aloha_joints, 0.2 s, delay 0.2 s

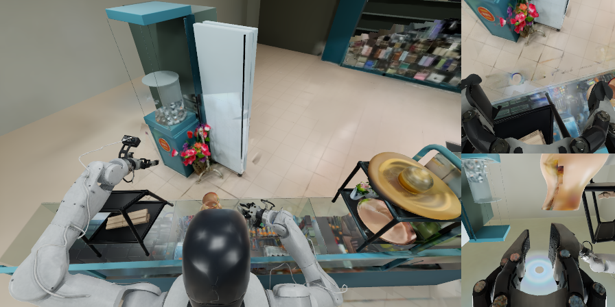R joints -68 -44 74 -116 151 25 -38, 455 -104 150, 52 81 -27, -84 54 3, 25. L joints 99 36 -121 -86 -35 0 -45, 563 355 432, 80 -19 -57, -24 -97 -1, 120. Camera -67 -43 1105, 70 -1 -71, -2 -100 0
[1.719, 0.623, -2.106, -1.504, -0.603, -0.001, -0.785, 1.00, -1.190, -0.765, 1.297, -2.019, 2.638, 0.428, -0.658, 0.21]

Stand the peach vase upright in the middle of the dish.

[1.719, 0.623, -2.106, -1.504, -0.603, -0.001, -0.785, 1.00, -1.041, -0.777, 1.080, -1.969, 2.745, 0.388, -0.603, 0.22]
